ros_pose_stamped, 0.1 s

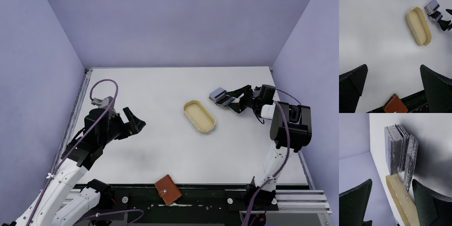R 486 -274 62, 72 54 -43, -34 -26 -90, 66. L 246 171 210, 77 -39 -50, -4 -82 57, 86. Camera -124 9 885, 53 3 -84, 1 -100 -2
right_pose: {position: {x: 0.4864, y: -0.2742, z: 0.0619}, orientation: {x: -0.755, y: 0.379, z: -0.240, w: 0.478}}
right_gripper: {position: 0.0656}
left_pose: {position: {x: 0.2461, y: 0.1710, z: 0.2099}, orientation: {x: 0.859, y: 0.110, z: 0.415, w: 0.280}}
left_gripper: {position: 0.0862}

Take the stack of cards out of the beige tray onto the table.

right_pose: {position: {x: 0.4565, y: -0.2875, z: 0.0644}, orientation: {x: -0.792, y: 0.381, z: -0.216, w: 0.425}}
right_gripper: {position: 0.0663}
left_pose: {position: {x: 0.2461, y: 0.1710, z: 0.2101}, orientation: {x: 0.858, y: 0.110, z: 0.415, w: 0.280}}
